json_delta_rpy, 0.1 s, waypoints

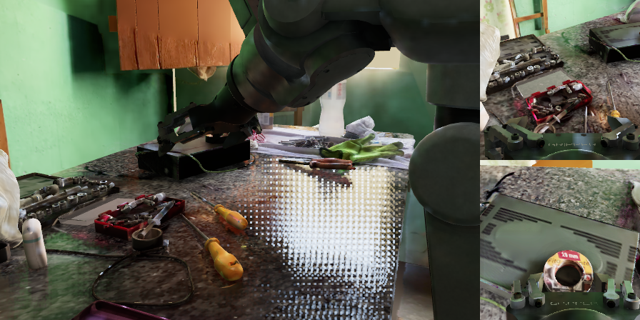R 633 -81 77, 60 22 -77, 34 -94 0, 63. L 306 335 166, 79 -23 -57, -29 -96 -2, 102. Camera -121 749 304, 61 -75 -25, -77 -63 0

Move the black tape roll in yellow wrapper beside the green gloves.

{"right": {"position": {"x": 0.0, "y": 0.0, "z": 15.0}, "rotation": {"roll": 0.0, "pitch": -0.1, "yaw": 0.1}, "grip": 0.22}}
